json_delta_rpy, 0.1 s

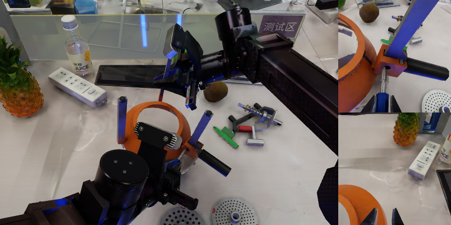R 506 -12 191, 14 89 -43, 99 -13 3, 14. L 340 -38 136, 71 -53 -47, -54 -83 12, 12. Camera 71 -26 604, 65 -1 -76, -1 -100 0

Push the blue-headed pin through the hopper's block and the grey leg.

{"right": {"position": {"x": 0.2, "y": -0.5, "z": 0.6}, "rotation": {"roll": -0.1, "pitch": -0.1, "yaw": -0.1}, "grip": 0.00}, "left": {"position": {"x": -2.5, "y": 0.9, "z": -1.6}, "rotation": {"roll": 0.1, "pitch": 0.3, "yaw": 0.0}, "grip": 0.00}}
